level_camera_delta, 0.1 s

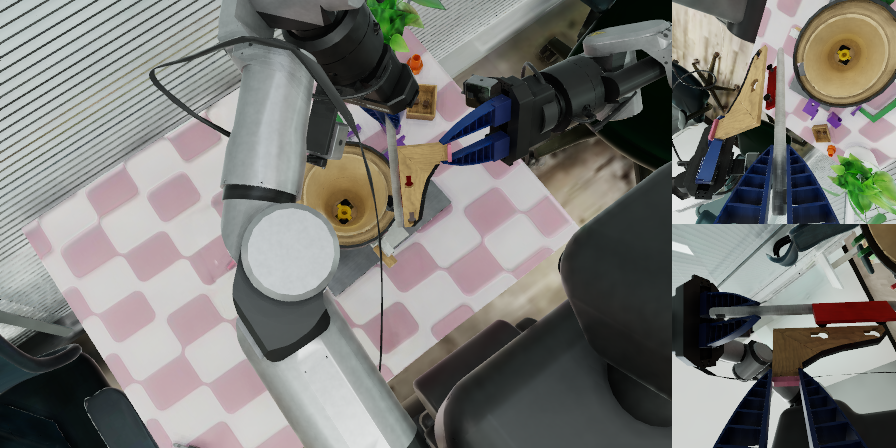R 149 775 299, -87 -16 -46, 14 82 -56, 26. L 71 766 339, 39 92 -11, -83 40 39, 12. Camera 1120, 0 97 25, 100 0 0

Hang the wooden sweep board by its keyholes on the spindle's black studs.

R499497499499499502474 L500500501499500502488
